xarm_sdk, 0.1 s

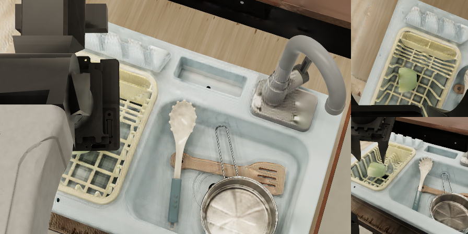R 197 82 128, 27 15 -95, 37 -93 -5, 58. Camera 53 -97 767, 32 12 -94, 34 -94 0
arm.set_servo_cartesian([196.8, 81.6, 127.6, -177.2, -17.8, 21.1])
arm.set_gripper_position(671)

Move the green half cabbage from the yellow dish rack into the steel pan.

arm.set_servo_cartesian([203.5, 85.5, 119.5, -178.1, -18.5, 16.9])
arm.set_gripper_position(662)
